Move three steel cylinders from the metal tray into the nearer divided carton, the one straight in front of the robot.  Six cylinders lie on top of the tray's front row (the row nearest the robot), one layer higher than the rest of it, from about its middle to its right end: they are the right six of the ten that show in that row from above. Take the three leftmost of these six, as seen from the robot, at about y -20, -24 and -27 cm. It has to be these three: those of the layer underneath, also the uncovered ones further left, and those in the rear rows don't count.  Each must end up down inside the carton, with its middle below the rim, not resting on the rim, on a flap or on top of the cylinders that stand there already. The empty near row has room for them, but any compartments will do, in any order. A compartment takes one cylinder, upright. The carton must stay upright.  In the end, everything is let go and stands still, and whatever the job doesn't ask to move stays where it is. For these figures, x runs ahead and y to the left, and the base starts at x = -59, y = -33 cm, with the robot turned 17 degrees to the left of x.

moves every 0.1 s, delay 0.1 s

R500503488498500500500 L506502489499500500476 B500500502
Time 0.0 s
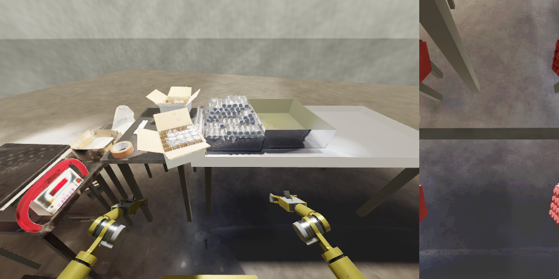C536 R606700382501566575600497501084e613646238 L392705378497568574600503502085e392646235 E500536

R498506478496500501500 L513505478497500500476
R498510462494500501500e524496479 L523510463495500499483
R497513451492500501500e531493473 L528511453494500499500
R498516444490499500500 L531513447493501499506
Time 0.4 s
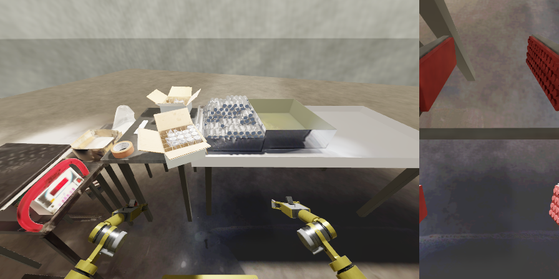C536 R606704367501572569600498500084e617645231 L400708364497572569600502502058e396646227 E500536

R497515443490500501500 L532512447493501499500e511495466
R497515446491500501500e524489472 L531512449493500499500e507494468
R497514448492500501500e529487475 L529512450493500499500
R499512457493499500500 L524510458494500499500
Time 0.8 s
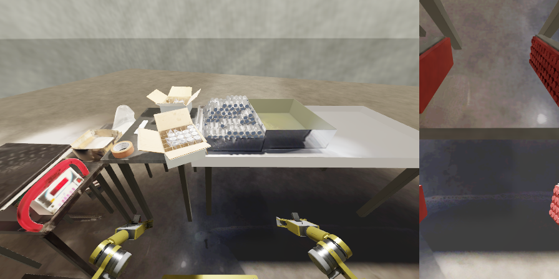C536 R606709344501581559600499499084e625642219 L413713344499579562600501500059e401644215 E500536

R498510465494499501500 L520508466495500499500
R498507476496500501500 L514505476497500499500e490497489
R498506483 L509504483e483499494
R497503493e511496500 L503501492
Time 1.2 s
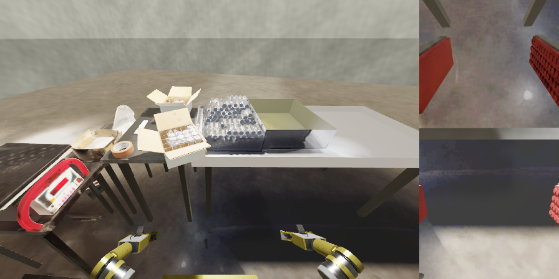C536 R606713333501584554600499500084e629639213 L419715333500582558600500500059e402642208 E500536

R497501498e512497505 L501500497
hold
R498500500
R498500501
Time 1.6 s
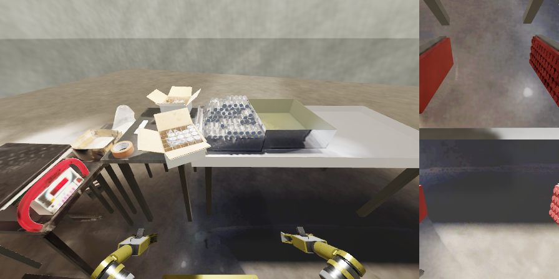C536 R606713332501584554600500499084e631638213 L420715332500582558600500500059e401642207 E500536

R498501501
hold
hold
R499493500e502493503 L500493500e499494502
R499486500e502486503 L499486500e499487502
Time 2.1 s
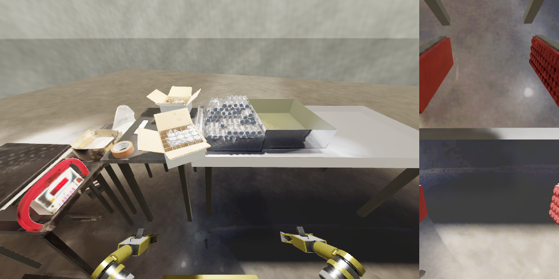C536 R605712332500585553600500499084e632636213 L420715332500582558600500500059e401641207 E500536

R500483500e500482502 L500482500e500482502
R500482500e499482502 L500482500e500482502
R500482500e499482502 L500482500e500482502
R500482500e499482502 L500482500e501482502
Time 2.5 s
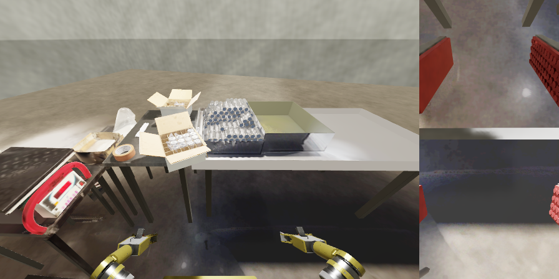C536 R605709328500585553600500499084e631634209 L419711329500582558600500500059e399639204 E500536

R500482500e500482502 L500482500e501482502
R500482500e500482502 L500483500e501482502
R500482500e499482502 L500482500e500482502
R500483500e499482502 L500482500e500482502
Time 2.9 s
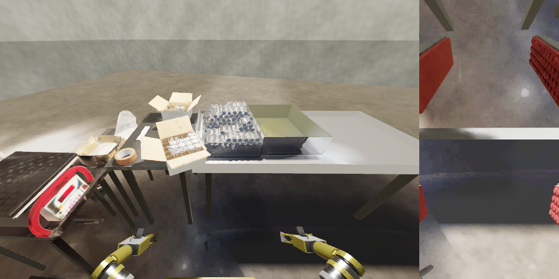C536 R607711329500584554600500499084e634636210 L421714329500582558600500500059e402641204 E500536

R500483500e499482502 L500482500e501482502
R500482500e499482502 L500482500e501482501
R500482500e500482502 L500482500e501482502
R500482500e500482502 L500482500e500482502
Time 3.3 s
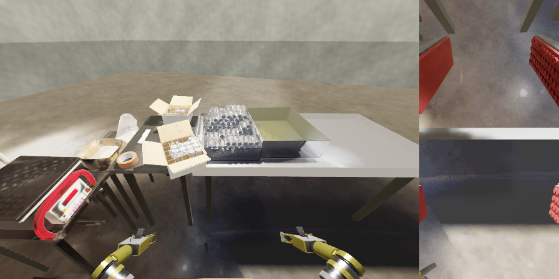C536 R605712327501584554600500498084e630637208 L420715331501582558600500498059e398642206 E500536

R500482500e499482502 L500482500e500482502
R500483500e499482502 L499482500e500482502
R500483500e499482502 L500482500e501482501
R500482500e499482502 L500483500e501482502
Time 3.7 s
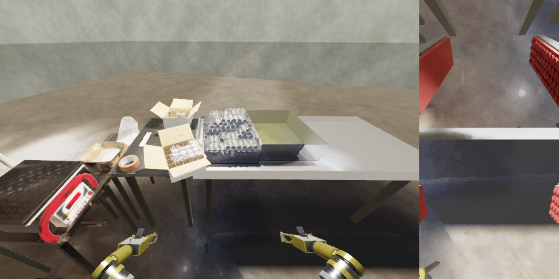C536 R605712330500584554600500499084e630637211 L419714331500582558600500499059e399641207 E500536

R500482500e500482502 L500483500e500482502
R500482500e500483502 L500482500e500482501
R500482500e499483502 L500482500e501482501
R500483500e499482502 L500482500e501482501
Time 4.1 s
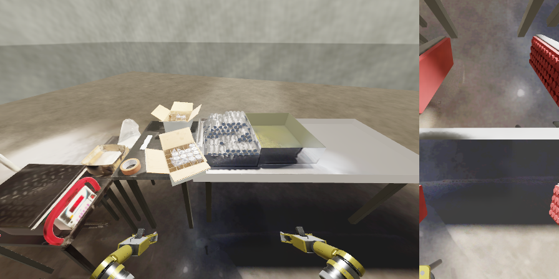C536 R606712330501584554600500499084e632637211 L420715332500582558600500499059e400641207 E500536

R500483500e499482502 L500482500e500482502
R500482500e499482502 L500482500e500482502
R500482500e500482502 L500482500e501482502
R500482500e500482502 L500482500e501482501
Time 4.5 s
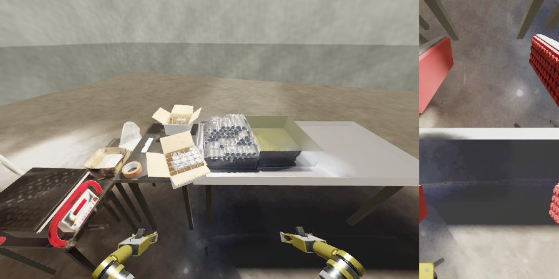C535 R605710333500584554600500500084e632635214 L420712332500582558600500500059e401639208 E500536

R500483500e499482502 L500482500e500482502
R500482501e499482502 L500482500e500482502
R500482500e499482502 L500482500e501482501
R500482500e499482502 L500482500e501482501
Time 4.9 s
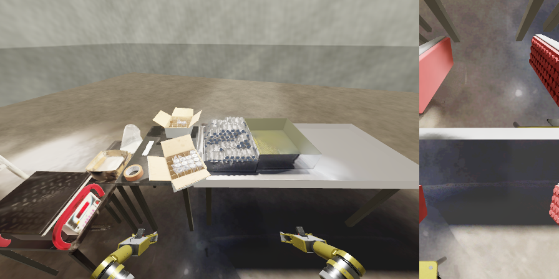C536 R608710329500584554600500500084e635636210 L422713328500582558600500500059e403640203 E500536

R500483500e500482502 L500482500e500482501
R500483500e500482502 L500482500e500482502
R500482500e499482502 L500483500e500482501
R500482500e499482502 L500483500e501482501
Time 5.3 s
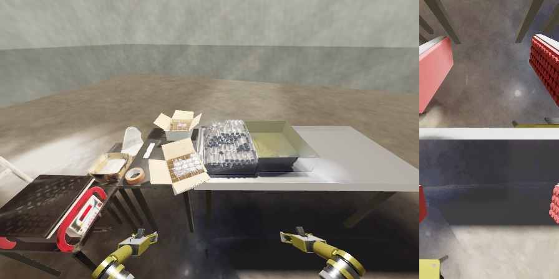C536 R605713331500584554600500499084e631639212 L419716331500582558600500500059e400644207 E500536

R500487500e499487502 L500487500e501487501
R500495500e499494502 L500494499e500494501
Re499498502 Le500498502
Re499498502 Le500498502
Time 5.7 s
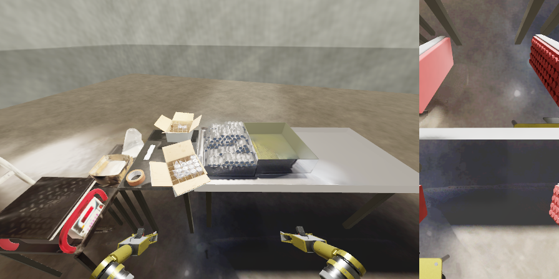C535 R604706333501584554600500498084e630632214 L418709336501582558600500499059e398636211 E500536

Re499498502 Le500498502
Re499498502 Le500498502
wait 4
B502496500
B504491500
B505486500
B507483500
B508482500
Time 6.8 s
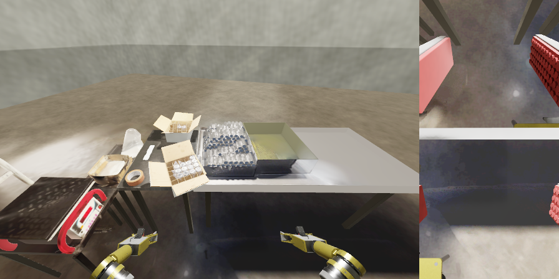C535 R605707334501584554600500498084e630632214 L420709336501582558600500499059e399636211 E500536

B508482500
B508483500
B508483500
B508483500
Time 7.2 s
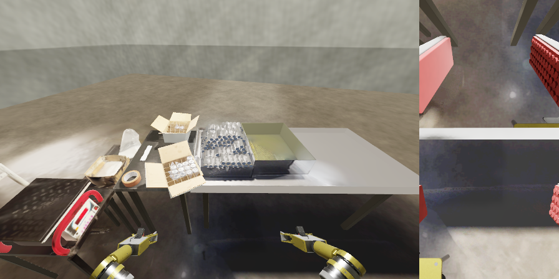C536 R602711331501584554600500498084e627637212 L416714333500582558600500499059e396641208 E500536

B508482500
B508482500
B508482500
B508482500
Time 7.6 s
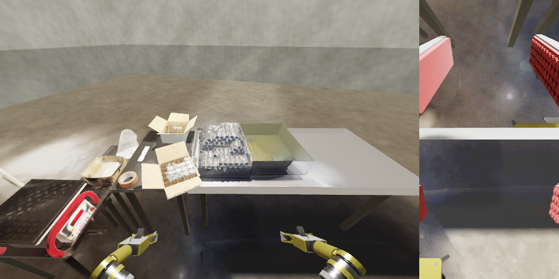C536 R608710333501584554600500499084e633635213 L422712334500582558600500499059e402640209 E500536

B508482500
B508482500
B508482500
B508482500
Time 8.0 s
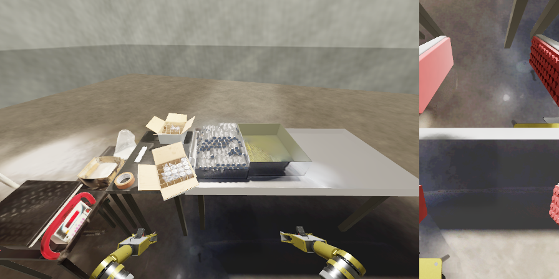C535 R609711331501584554600500498084e634636212 L423713333500582558600500499059e402641208 E500536

B508482500
B508482500
B508483500
B508483500
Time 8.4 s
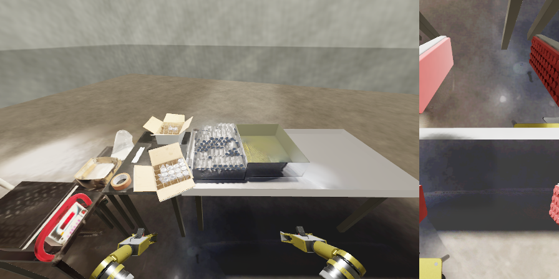C536 R606712333500584554600500500084e634638214 L421715332500582558600500501059e402642207 E500536

B508483500
B508482500
B508482500
B508482500
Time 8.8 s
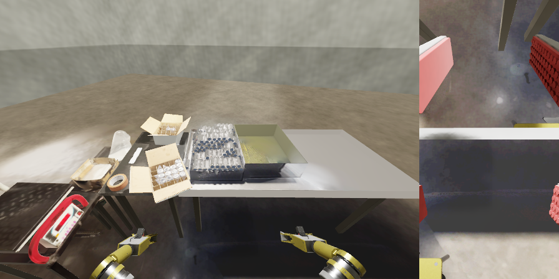C536 R607713331501584554600500499084e632638212 L421716332500582558600500499059e401643207 E500536

B508482500
B508482500
B508482500
B508482500
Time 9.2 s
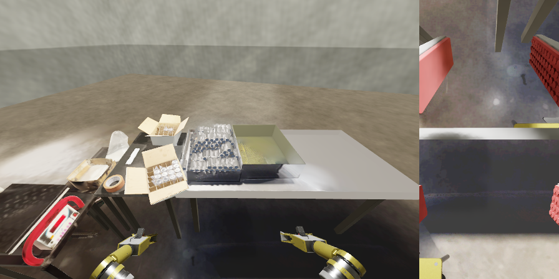C536 R607711331501584554600500499084e632637212 L421714333500582558600500499059e401641208 E500536

B508483500
B508483500
B508483500
B508482500
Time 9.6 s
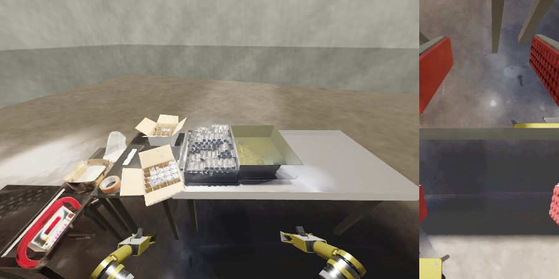C536 R606712330500584554600500499084e632637211 L420714331500582558600500500059e400642206 E500536

B508482500
B508482500
B508482500
B508482500
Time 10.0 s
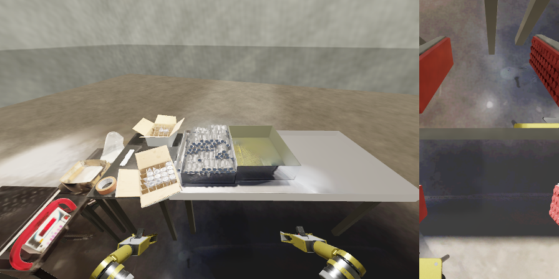C536 R605715326500584554600500499084e631640207 L420717327500582558600500500059e400645202 E500536

B508482500
B508482500
B508482500
B508483500
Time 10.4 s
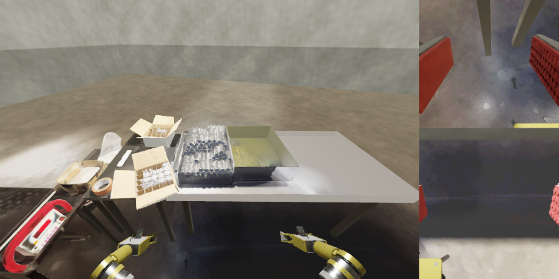C536 R607712331500584554600500500084e634637212 L422714331500582558600500500059e402642206 E500536

B508483500
B508483500
B508482500
B508482500
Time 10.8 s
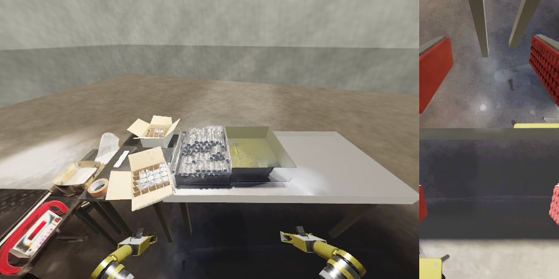C536 R605711330501584554600500498084e630637211 L419714333501582558600500498059e398641209 E500536

B508482500
B508482500
B507482500
B507482500
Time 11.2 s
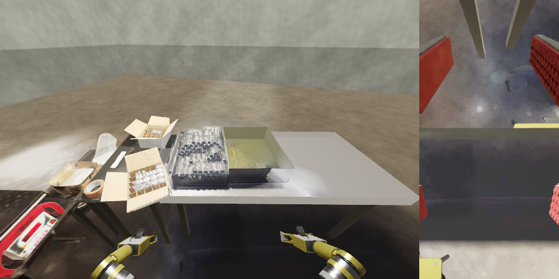C535 R604712329501584554600500499084e629638210 L418715331500582558600500499059e398642206 E500536

B508482500
B508483500
B508483500
B508483500
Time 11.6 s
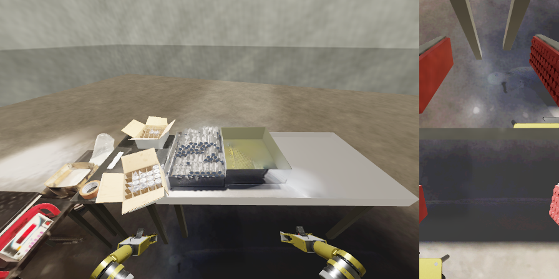C536 R605713331500584554600500499084e632638212 L420715332500582558600500500059e400643207 E500536

B508482500
B508482500
B508482500
B508482500
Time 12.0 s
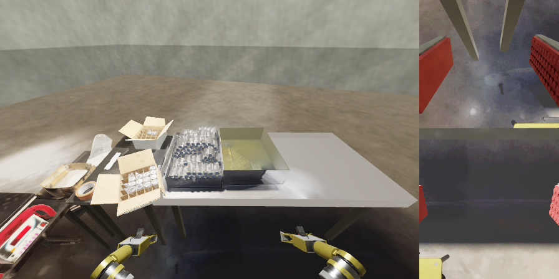C536 R607713329500584554600500500084e634639210 L421716328500582558600500500059e402643203 E500536

B508482500
B508482500
B508482500
B508482500
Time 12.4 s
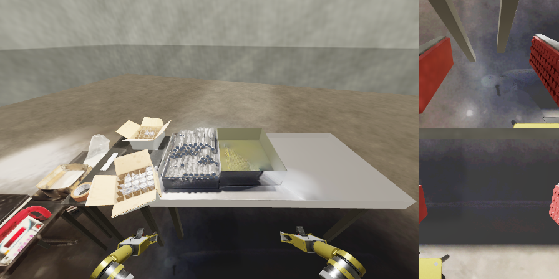C536 R607712333500584554600500500084e634638214 L421715332500582558600500501059e402642207 E500536

B508483500
B508483500
B506487500
B504492500
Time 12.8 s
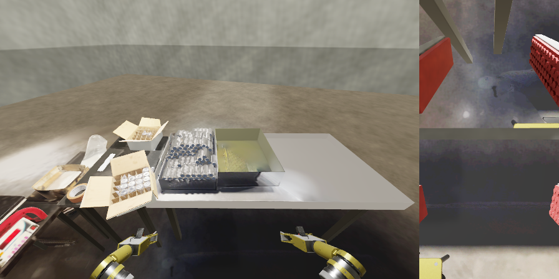C536 R606710331500584554600500499084e631636212 L420713332500582558600500500059e399640207 E500536

B502496500
hold
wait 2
L512496501501500500500
L524493501504501500500
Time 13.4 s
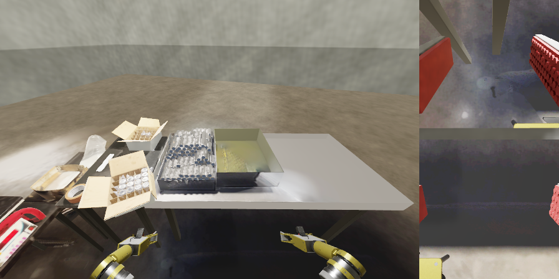C536 R604715329500584554600500499084e630641210 L420717330500581559600501500059e400645204 E500536

L542490499507501500500e515496490
L555487498509500500500e519495489
L561479501512501500500
L560472504514502500500
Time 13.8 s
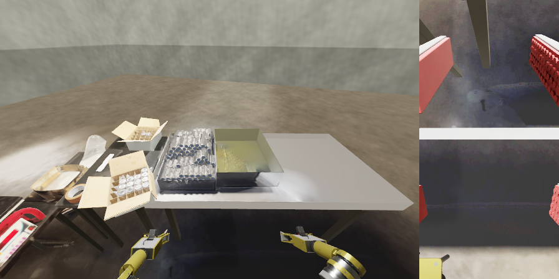C536 R604715329500584554600500499084e630641210 L440710331500572570600501499059e407644201 E500536

L548460510516501499500e508498497
L536450516518501500500e492504506
L523442522520501501500
L515439524520501500500
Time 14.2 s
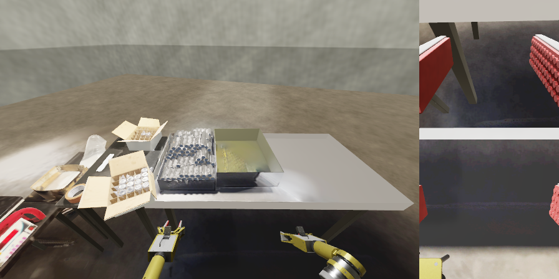C536 R604715329500584554600500499084e630641210 L457690337501551586600500499059e410644202 E500536

L510443531519501500500e483512526
L508447537518500500500e483515538
L503461548514500501500
L499476556510501501500
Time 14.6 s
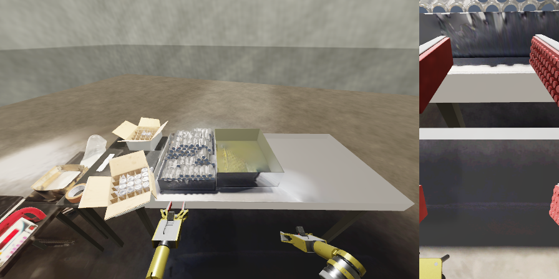C536 R604715329500584554600500499084e630641210 L460669353502528596600501498059e406648214 E500536

L495487558507500500500e492509554
L494494556505500500500e490506556
L495496547504500500500
L495497538503500500500
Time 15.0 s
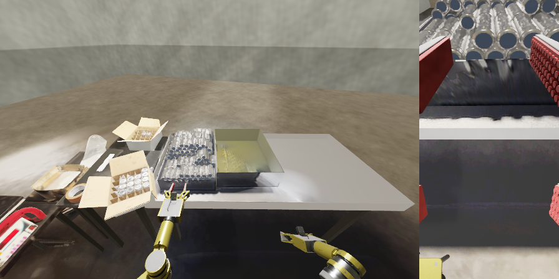C536 R605715329500584554600500499084e630641210 L458666375502520598600500498059e404651233 E500536

L496498527
L497498518e493499523
L499499508e493499515
L501498503
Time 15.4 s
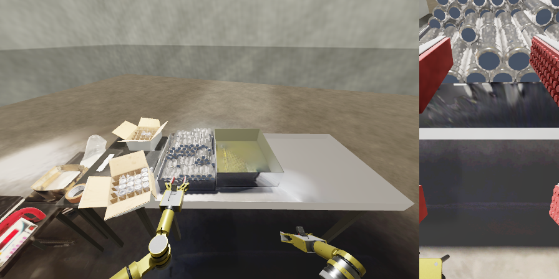C536 R605715329500584554600500499084e630641210 L457666384502519598600500498059e403650242 E500536

hold
hold
hold
L499498511501500501460
L499497522501500501460
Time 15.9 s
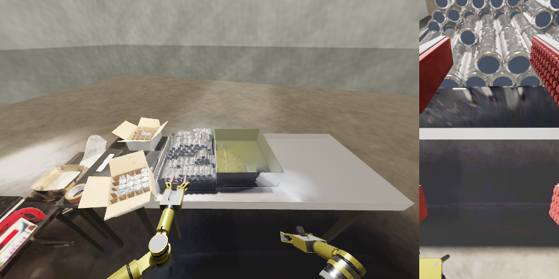C536 R604715329500584554600500499084e630641210 L457666385502519598600501498050e403650245 E500536

L498496532501499500467
L499497537501499500487
L499501533501500500505e496492536
L499505526e493491533
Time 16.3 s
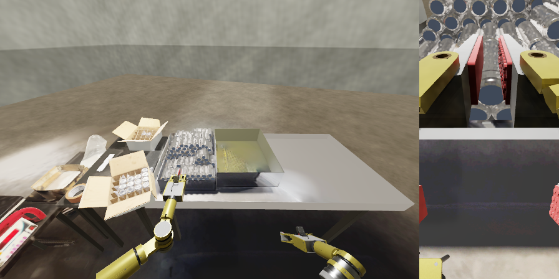C536 R604715329500584554600500499084e630641210 L457666398501518598600500499015e404648255 E500536

L500508515
L500509506
L500509500
L500507499
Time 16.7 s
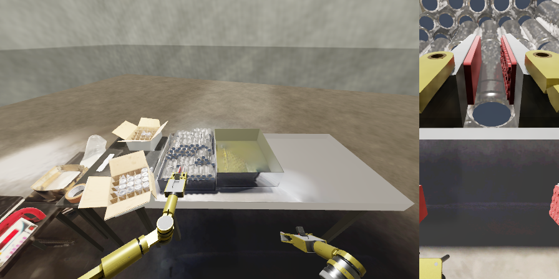C536 R604715329500584554600500499084e630641210 L456669403501517599600500499016e402646261 E500536

L500504493
L500502486e492502495
L499503483e490502494
L500502483
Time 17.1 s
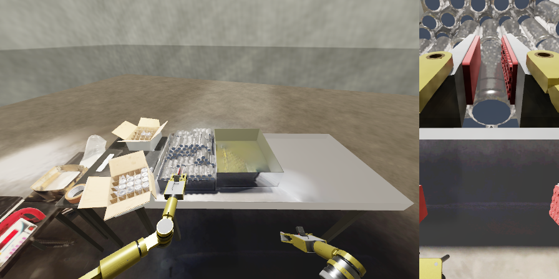C536 R604715329500584554600500499084e630641210 L456669398501516599600500499017e401647260 E500536

L500497490
L500493496
L500489498
L500487498
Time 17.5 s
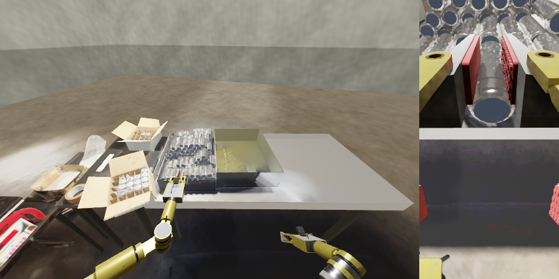C536 R604715329500584554600500499084e630641210 L456667395501517599600501499017e399648258 E500536

L500493499
hold
hold
hold
